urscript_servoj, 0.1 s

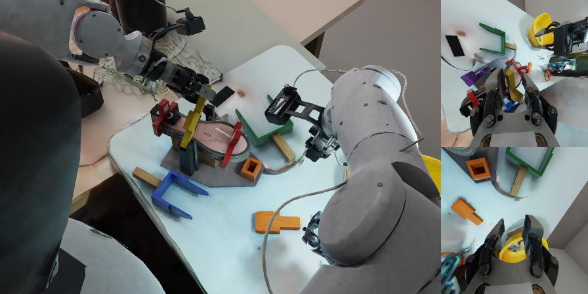R joints -151 83 111 -66 11 -44 19, 558 -118 163, 16 27 -95, 99 -9 14, 37. L joints -28 -52 56 -94 -61 -17 -16, 518 107 233, 37 -70 -61, -36 -71 60, 34. Camera 16 -229 986, 46 28 -84, 52 -85 0
servoj([-2.6379, 1.4517, 1.9435, -1.1554, 0.1839, -0.7637, 0.3347]) # right
rq_move(181) # right
servoj([-0.4958, -0.9039, 0.9718, -1.6388, -1.0637, -0.3017, -0.2766]) # left
rq_move(187) # left

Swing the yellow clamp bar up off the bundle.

servoj([-2.5812, 1.4297, 1.9758, -1.2311, -0.1495, -0.7769, 0.1493]) # right
rq_move(180) # right
servoj([-0.4197, -0.8339, 0.9610, -1.5922, -0.8610, -0.5785, -0.1950]) # left
